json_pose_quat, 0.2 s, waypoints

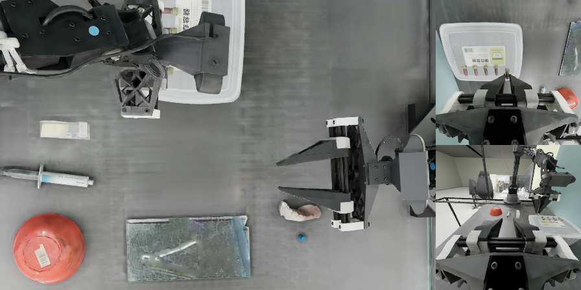R -20 -140 171, -6 100 2, 100 6 1, 24. L 133 40 117, -2 -21 -98, -100 4 1, 8. Camera 16 12 859, 1 -8 -100, 0 -100 8
{"right": {"position": [-0.020, -0.140, 0.171], "rotation": [0.516, -0.477, -0.512, -0.495], "gripper": 0.024}, "left": {"position": [0.133, 0.040, 0.117], "rotation": [0.079, 0.688, -0.718, 0.071], "gripper": 0.008}}

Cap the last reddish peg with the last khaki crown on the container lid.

{"right": {"position": [-0.021, -0.140, 0.170], "rotation": [0.515, -0.478, -0.513, -0.493]}, "left": {"position": [0.133, 0.039, 0.116], "rotation": [0.077, 0.688, -0.718, 0.070], "gripper": 0.000}}
